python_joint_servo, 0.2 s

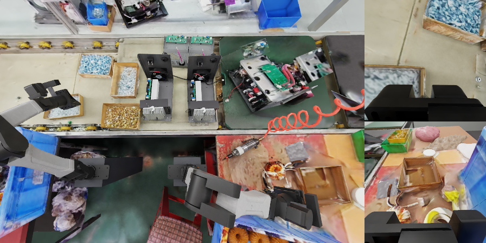R joints -107 91 52 4 -15 -9, -90 -667 163, 1 -84 -55, -100 0 -1, 37. L joints 26 111 61 -11 17 9, 377 384 46, 55 -6 -83, 17 -97 18, 4. Camera 82 -227 853, 23 0 -97, -1 -100 0
right.servo_j([-1.871, 1.581, 0.905, 0.074, -0.253, -0.156])
right.gripper.move(0.037)
left.servo_j([0.446, 1.939, 1.068, -0.189, 0.301, 0.149])
left.gripper.move(0.004)

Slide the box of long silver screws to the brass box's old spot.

left.servo_j([0.350, 1.860, 0.980, -0.174, 0.390, 0.132])
left.gripper.move(0.000)
